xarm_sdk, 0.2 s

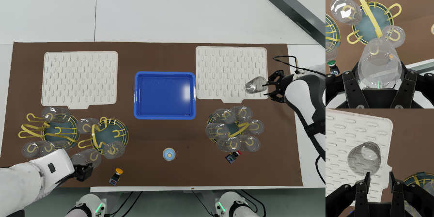R 616 -501 147, 6 9 -99, -99 -10 -7, 39. L 324 276 291, -2 -7 -100, -25 -97 8, 68. Camera 449 -1 856, 12 -2 -99, -1 -100 2
right.set_servo_cartesian([615.7, -500.7, 146.9, -175.8, 5.0, -83.8])
right.set_gripper_position(383)
left.set_servo_cartesian([323.5, 275.7, 291.3, 175.7, 0.1, -14.4])
left.set_gripper_position(664)

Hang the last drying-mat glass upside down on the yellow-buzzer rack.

right.set_servo_cartesian([617.8, -511.7, 132.1, -176.2, 1.0, -84.2])
right.set_gripper_position(384)
left.set_servo_cartesian([314.8, 287.0, 297.4, 179.1, 0.9, -14.9])
left.set_gripper_position(271)
